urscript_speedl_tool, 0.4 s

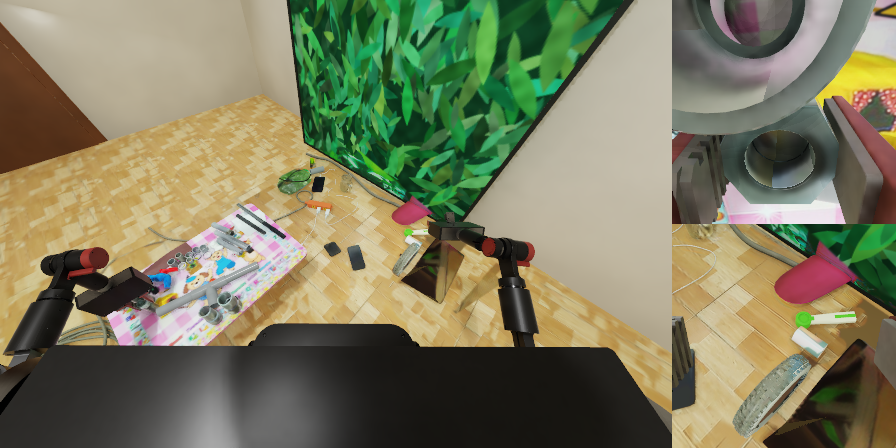R 406 652 509, 2 64 76, 100 -2 -1, 70. L -657 758 234, 0 100 0, 73 0 69, 30. Base. Camera 811, 1 79 61, 100 -1 0

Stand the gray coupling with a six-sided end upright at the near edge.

speedl(in_tool([0.000, 0.000, 0.000, 0.00, 0.00, 0.00]), a=5) # right
rq_move(0) # right
speedl(in_tool([-0.008, -0.001, -0.055, 0.01, -0.02, 0.01]), a=5) # left
rq_move(178) # left
set_base([0.000, 0.000, 0.000])
